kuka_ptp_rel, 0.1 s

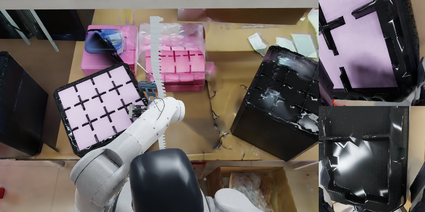R joints 130 -41 -126 -85 49 9 65, 318 -635 335, 67 -2 -74, -47 -78 -41, 110. L joints 104 102 -127 -96 -87 49 -55, 394 82 292, 36 43 -83, 16 -90 -39, 111. Camera -5 -4 1216, 42 1 -91, 0 -100 -1

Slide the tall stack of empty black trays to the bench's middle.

R: PTP_REL {A1 0.29, A2 -0.24, A3 -0.10, A4 -0.53, A5 0.13, A6 0.22, A7 -0.05}
R: GRIP(107.0)
L: PTP_REL {A1 -0.33, A2 -0.27, A3 -0.15, A4 -0.59, A5 -0.16, A6 0.15, A7 0.29}
L: GRIP(107.0)
